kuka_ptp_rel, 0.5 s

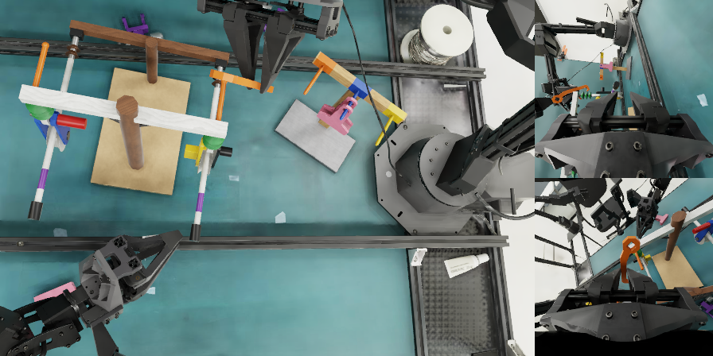R joints -32 11 -5 47 109 -81, 57 -110 266, -78 4 -62, 38 82 -42, 11. L joints -36 27 21 99 67 -58, -119 -19 113, 51 -83 -21, -26 9 -96, 26. Camera -171 -3 758, 22 -22 -95, -3 -97 22

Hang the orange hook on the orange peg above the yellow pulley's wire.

R: PTP_REL {A1 -6.81, A2 8.51, A3 5.23, A4 6.38, A5 3.19, A6 -23.99}
R: GRIP(0.0)
L: PTP_REL {A1 -0.08, A2 -0.09, A3 -0.28, A4 -0.64, A5 -0.13, A6 0.61}
L: GRIP(26.0)
